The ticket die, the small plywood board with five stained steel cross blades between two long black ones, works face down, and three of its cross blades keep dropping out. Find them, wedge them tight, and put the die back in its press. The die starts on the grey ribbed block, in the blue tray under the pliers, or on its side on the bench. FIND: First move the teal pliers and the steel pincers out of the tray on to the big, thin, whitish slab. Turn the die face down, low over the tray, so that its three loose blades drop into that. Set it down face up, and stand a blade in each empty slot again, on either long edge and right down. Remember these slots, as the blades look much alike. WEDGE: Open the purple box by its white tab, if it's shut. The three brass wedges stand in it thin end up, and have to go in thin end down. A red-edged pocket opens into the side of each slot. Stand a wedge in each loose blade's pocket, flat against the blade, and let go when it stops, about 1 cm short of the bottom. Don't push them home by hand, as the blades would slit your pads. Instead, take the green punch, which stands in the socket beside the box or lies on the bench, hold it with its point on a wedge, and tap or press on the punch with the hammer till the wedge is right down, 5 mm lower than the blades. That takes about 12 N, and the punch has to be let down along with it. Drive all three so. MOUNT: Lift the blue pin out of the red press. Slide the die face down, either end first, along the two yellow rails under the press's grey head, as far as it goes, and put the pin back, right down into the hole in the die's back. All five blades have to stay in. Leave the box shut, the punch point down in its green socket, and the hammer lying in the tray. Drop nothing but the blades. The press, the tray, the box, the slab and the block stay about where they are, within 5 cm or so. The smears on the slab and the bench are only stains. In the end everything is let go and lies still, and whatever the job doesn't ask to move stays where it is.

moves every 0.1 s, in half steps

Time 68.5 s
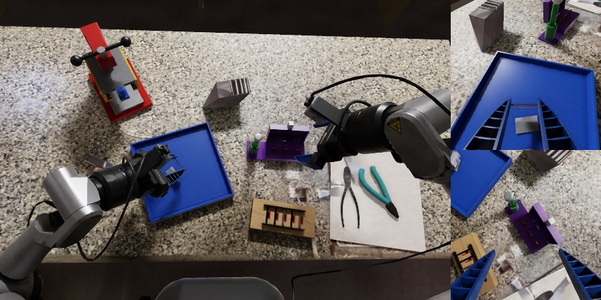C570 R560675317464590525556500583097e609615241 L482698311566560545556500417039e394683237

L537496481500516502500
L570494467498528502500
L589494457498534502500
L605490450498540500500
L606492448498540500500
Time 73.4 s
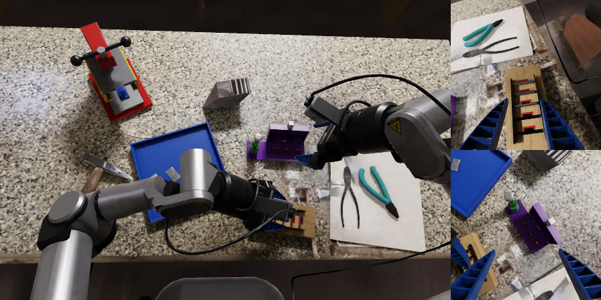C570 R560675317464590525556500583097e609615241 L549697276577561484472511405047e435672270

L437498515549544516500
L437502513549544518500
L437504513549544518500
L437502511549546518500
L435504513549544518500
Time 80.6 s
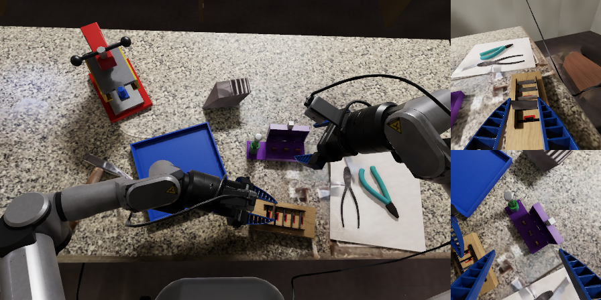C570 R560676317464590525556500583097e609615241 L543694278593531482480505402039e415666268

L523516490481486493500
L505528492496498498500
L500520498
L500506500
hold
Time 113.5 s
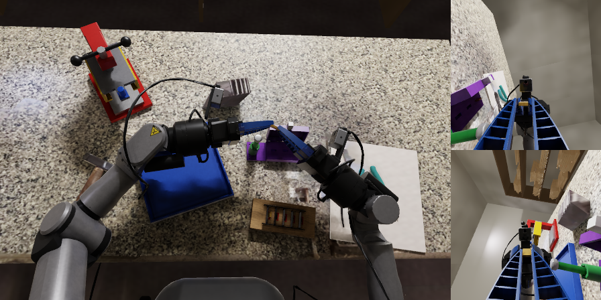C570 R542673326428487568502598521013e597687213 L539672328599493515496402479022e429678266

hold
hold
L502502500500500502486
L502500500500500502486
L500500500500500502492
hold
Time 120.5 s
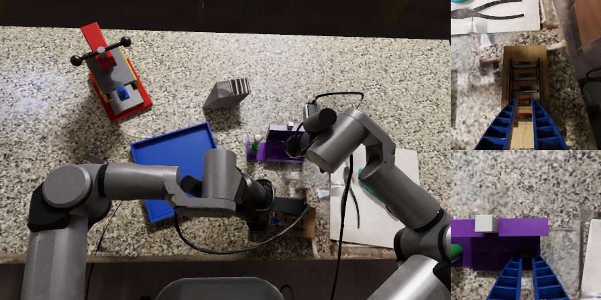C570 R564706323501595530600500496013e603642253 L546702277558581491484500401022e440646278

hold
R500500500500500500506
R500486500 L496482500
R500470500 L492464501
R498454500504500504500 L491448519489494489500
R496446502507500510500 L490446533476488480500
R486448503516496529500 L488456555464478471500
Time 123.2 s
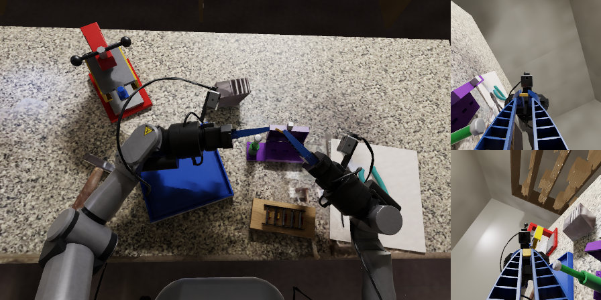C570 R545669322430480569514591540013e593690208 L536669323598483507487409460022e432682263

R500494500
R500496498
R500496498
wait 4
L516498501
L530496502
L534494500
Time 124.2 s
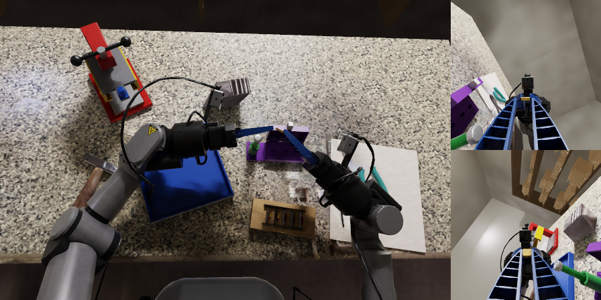C570 R545669322430480569514591540013e593690208 L539669323598483507487409460022e434681264

L528496500
L516498499
L508500497
hold
hold
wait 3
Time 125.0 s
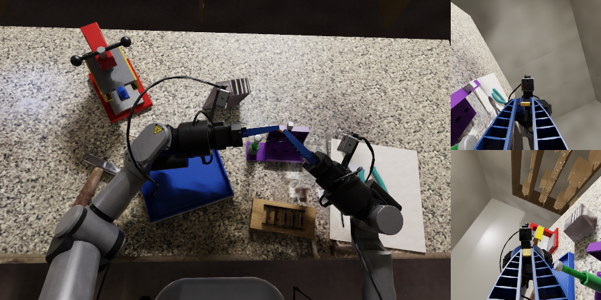C570 R545669322430480569513591540013e593690208 L542668323598483507487409460022e436681265

L500500500500502500487
L500500500500502498487
L500500500500500498492
hold
hold
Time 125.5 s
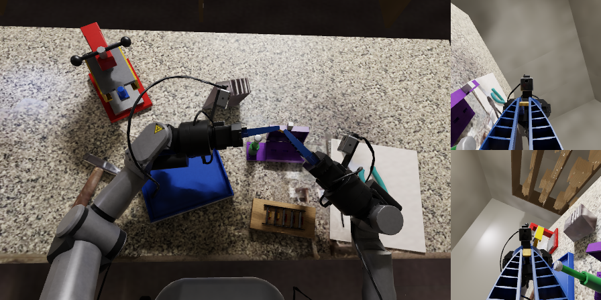C570 R545669322430480569514591540013e593690208 L542668323598482506486409460013e437681265

hold
L498502502500500500505
hold
hold
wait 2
R500500500500500500514
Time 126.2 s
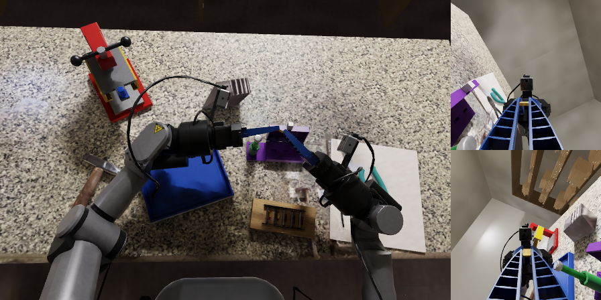C570 R545669322430480569513591540015e593690208 L542668323598482506486409460013e437681265

R500500500500500500512
R500500500500500500507
hold
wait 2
R513504489
R524508478
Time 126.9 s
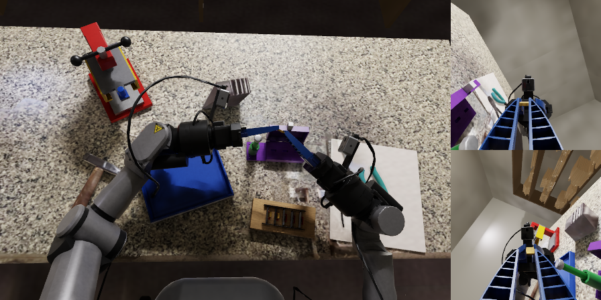C570 R546668320430479568513590541024e595688208 L542668323598482506486409460013e436680265

R530514496490502479500 L505506486509504507500
R527518516483502461500 L508512473517510515500
R520508529482502447500 L515522455530518524500
R515510535478502445500 L520528442540522531500
R510508533480500443500e570372553 L523532432547526537500
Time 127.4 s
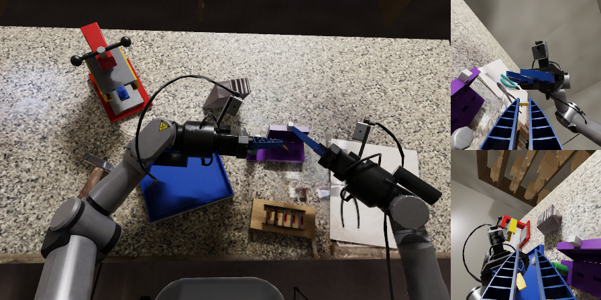C570 R552672325431518570547585524024e611667212 L545674313600501492496420441013e435675268

R510512531480498443500e551370560 L523532428549526539500
R508512531478500443500 L521534428549526539500
R510516531478500443500 L521534428549528539500
R510518529478500443500 L521534430549528539500
R508520527478502443500 L521534430549528539500
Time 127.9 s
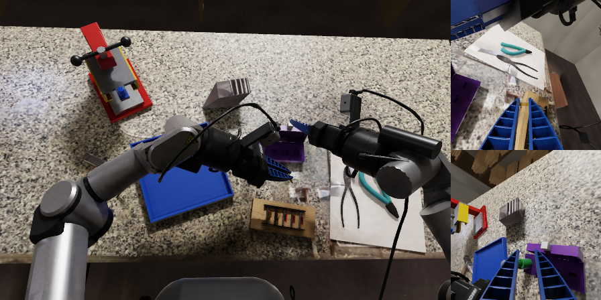C570 R555679332452563561583556507024e616639231 L551683296588542479501452412013e436661275

R502516528480504445500 L519534428549528539500
R494516527480502449500 L519534428549528539500
R490516525479502453500 L519532432549526537500
R490516525479502455500 L521532432547526537500
R489512521483500463500 L516532443538524531500
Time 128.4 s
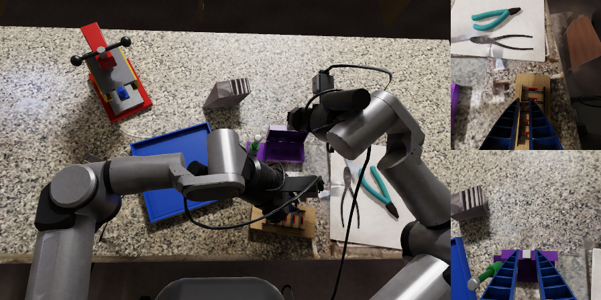C570 R557685338489588546599514497024e603636254 L556691279565575486489490401013e445645278

R491512515488500471500 L513532455532520524500e556470496
R495510510490502479500 L507532479517508513500e530496496
R495508508493502486500 L503526490504502504500
R496502506498500494500 L498516502
L498508500
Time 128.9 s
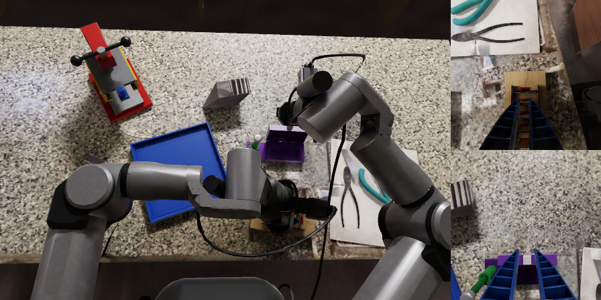C570 R556686340502591541600500495024e594635263 L557697275558581490484500401013e452643278

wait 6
L500504500
L500508500
L500510498
L500508498
L500508498
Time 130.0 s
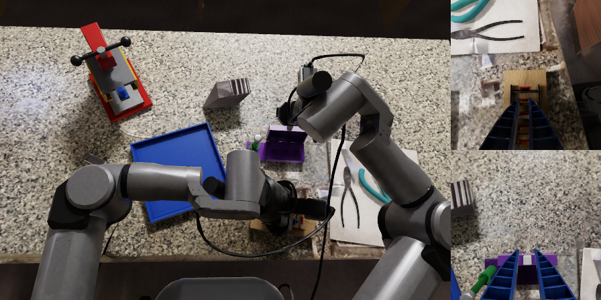C570 R556686340502591541600500495024e594635263 L557699275558581490484500401013e451644278

L500510500
L500510498
L500508500
L500508500
L500510500
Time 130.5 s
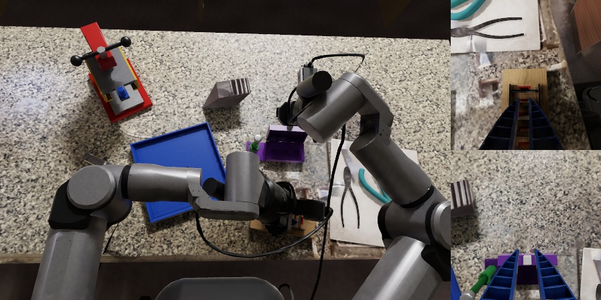C570 R556686340502591541600500495024e594635263 L557701275558581490484500401013e451645278

L500510500
L500506500
hold
Le502490500
Le502490500
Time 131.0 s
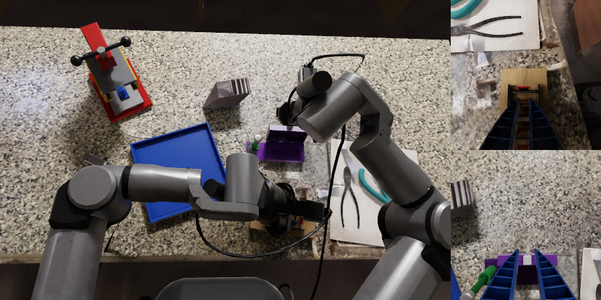C570 R556686340502591541600500495024e594635263 L557702274558581490484500401013e451645278

hold
hold
hold
L500500502500500500514
L500500500500502500508
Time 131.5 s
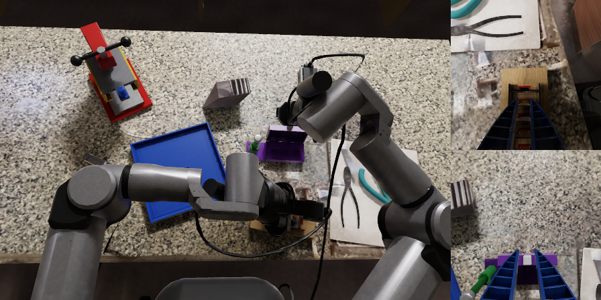C570 R556686340502591541600500495024e594635263 L557702275558581490483500401020e451644278

L500500500500502500505
hold
hold
hold
R500514500 L496478500
R500526498 L492458501
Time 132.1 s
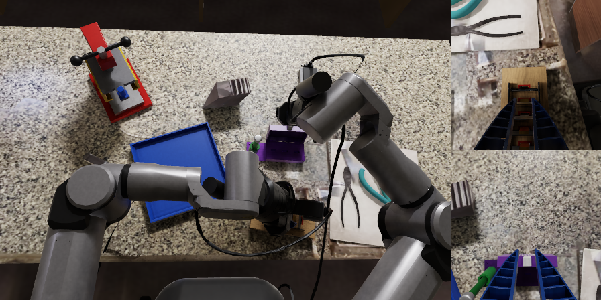C570 R556687340502591541600500495024e594636263 L556700275557581490483499401022e449643278

R500542496 L457458515496488500500
R500550496 L422474528490478501500
R499542486500500500500 L395492540486470499500
R500528476 L387502540484466499500
R501506464 L383508541484466499500e386526480
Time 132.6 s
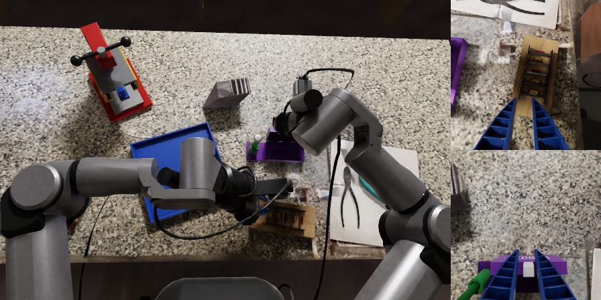C570 R556695337502591542600500495024e596639261 L534696283559581495506489401022e428641277

R500492450 L385506541484466499500e392528472
R500494444 L383508541484466499500
R502502444 L383506539486466501500
R502518444 L380508537488464501500
R500526448 L380506535492464501500
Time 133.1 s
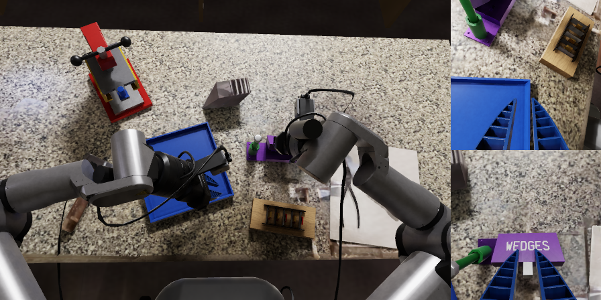C570 R555696324502591542600500495024e602638255 L504698293559580503536477409022e402643267

R501532460498500500500 L378508531494464502500e413498434
R500532470 L378508527496464504500e423496429
R501528482 L378510525500464506500
R501524486 L377508523505464508500
R503514492 L375508519507464508500
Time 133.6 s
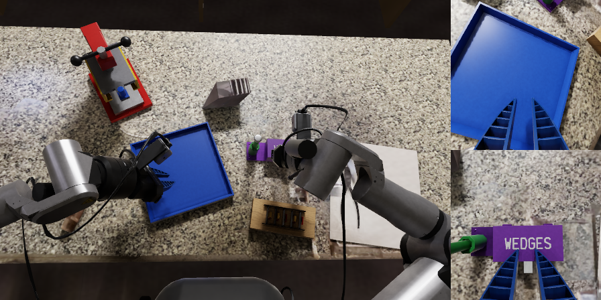C570 R555702319502591542600500495024e605640252 L472699300552583522564479426022e384638248

R504508494 L375508517509464509500
R504508494 L373510513511464511500
R504508494 L374508511511466511500e470450416
R504504494 L374510509511466511500e482448421
R504498494 L378510509511466511500
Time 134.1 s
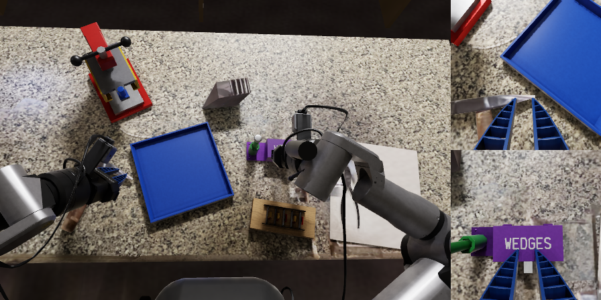C570 R555702319501591542600501495024e605640252 L441701305534583544586492449022e375625228

R504484494 L396510506509472511500
R502472496 L414508502507476510500
R502470502 L442506500504484506500
R502478502 L458506499502490504500
R504490502 L480504499500494502500
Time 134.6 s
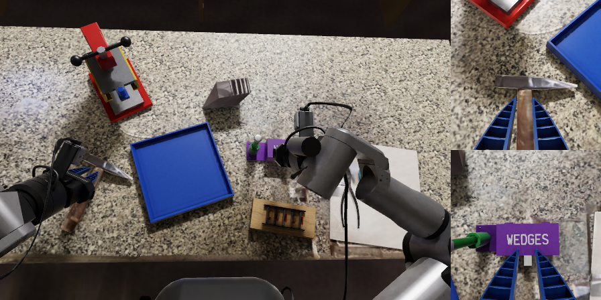C570 R555698318501591541600501495024e605638252 L424702306521582553593500463022e376616220

R502496502 L492502499
hold
hold
hold
R496496502506494504514 L502500500500500500523
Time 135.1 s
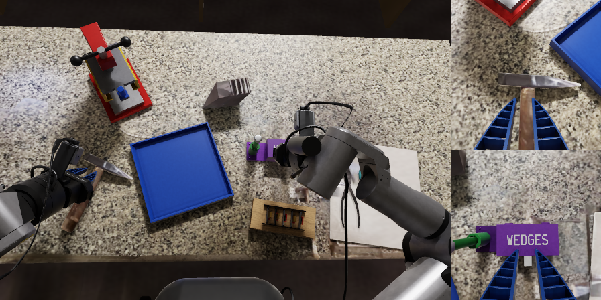C570 R554697319501591542600501496026e606638250 L423702306520582553593500464026e376616220

R488496505515484507514 L502500500500500500523
R480498505529472512509 L502500500502502500515
R474498504537464515500
R474502498539458517500
R472502498540458519500
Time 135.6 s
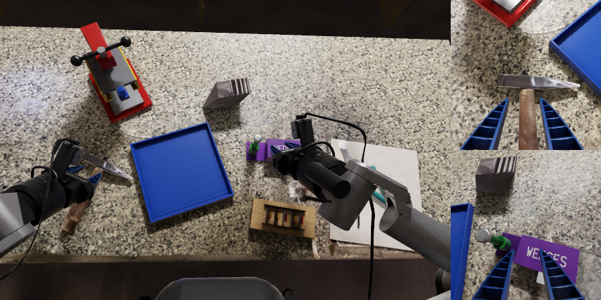C570 R546694322473572564595511529038e615636235 L424702306521582554593500463045e376616220

R477504494542462519500
R477504492542462521500
R479508486540464523500
R485506491542470523500
R487506489534476522500
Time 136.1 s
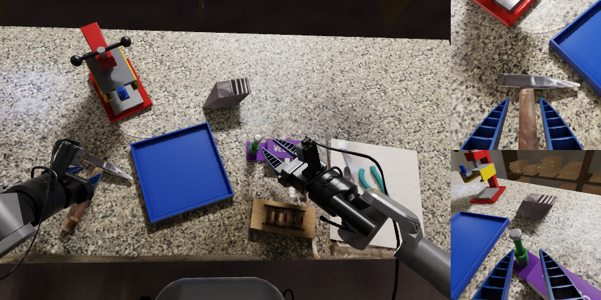C570 R539691322439534571578508563038e619639221 L423702306521582553593500463045e376616220

R491504493528480520500
R494502496519486513500
R498506498511492507500
R496500500506496504500
hold
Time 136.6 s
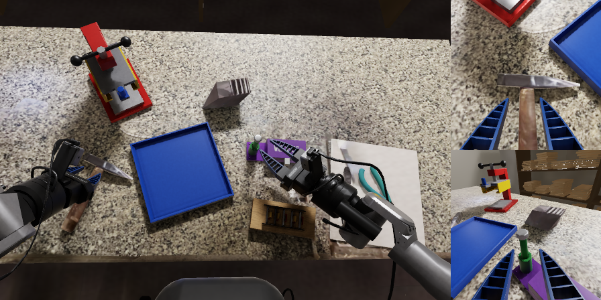C570 R538691321430519569571505570038e618647220 L423702306521582553593500463045e376616220

hold
hold
hold
R486506505506500498500 L504514502
R475512512512500495500 L508528503500496500500
R469510520508500499500 L510538505
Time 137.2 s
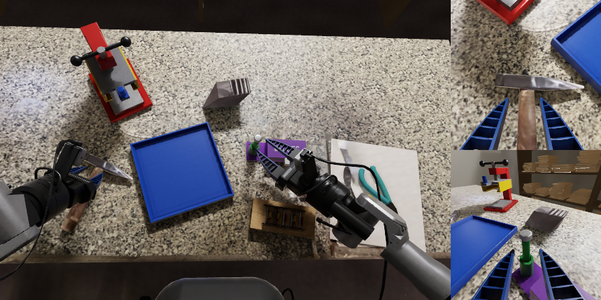C570 R535693322430517570571500571038e617652220 L424706307520582554594500465045e375619221

R470508526504500500500 L511538509
R478504522 L505530510
R483502515 L502522506
R493502509 L500512504
R496502502 L498506502
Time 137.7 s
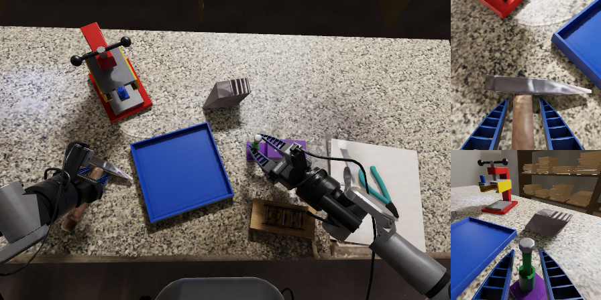C570 R530694326430517570571499571038e615656224 L426711308520582554594500465045e374625225

hold
hold
hold
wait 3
R500500500500500500462 L500500500500500500460
R500500500500500500462 L500500500500500500460
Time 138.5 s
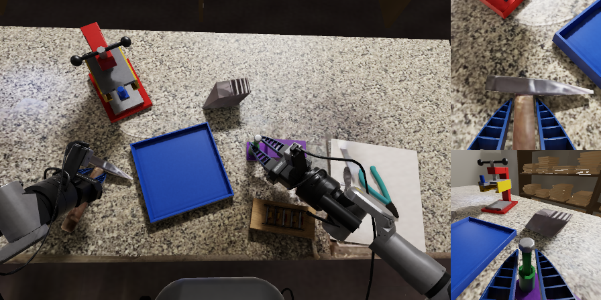C570 R530694326430517570571499571019e615656224 L425711308520582554594500465030e374625225

R500500500500500500476 L500500500500500500467
R500500500500500500488 L500500500500500500473
R500500500500500500488 L500500500500500500473
R500500500500500500488 L500500500500500500473
R500490500 L500478500
R500482500 L500458500
R500472500 L520436501498502496490
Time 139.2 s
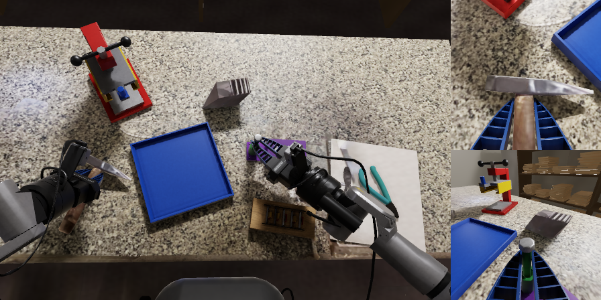C570 R530692326430517570571499571013e615655224 L425707307520583552594499465027e375623224

R500468502 L538426497495504490490
R500466502 L573430489489508481490
R500466502 L597438481482510475490
R500466500 L615440480480512471490
R500464500 L613440480482512471490
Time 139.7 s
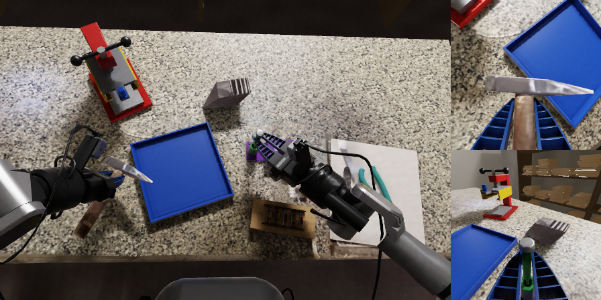C570 R530685326430517570571500571013e617649224 L446694300539585535589475461027e376624229

R507468485500498502490 L613440478480512469490
R514474473500494502490 L611442476480512469490
R523490456498490502490 L613442478480510469490e519558565
R528500446498488500490 L612442474478510472490e527562568
R532506438498486500490 L614442474478512470490
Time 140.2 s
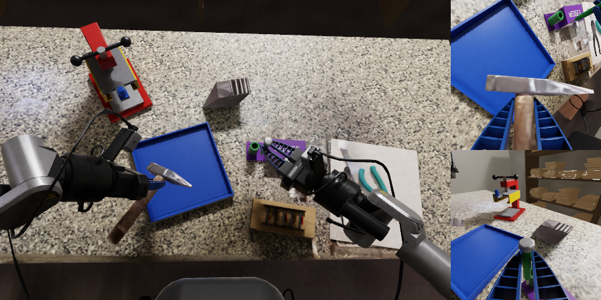C570 R534680317425515564565501576013e619639219 L474682293563577512575445462027e381636244

R533506435498486502490 L612442474478512470490
R537506437496486500490e502452474 L612442472478510470490
R535506437496484498490e499452480 L612444468478510470490
R535502437498482498490 L612444468476512470490
R535502437498480498490 L610446470476512470490
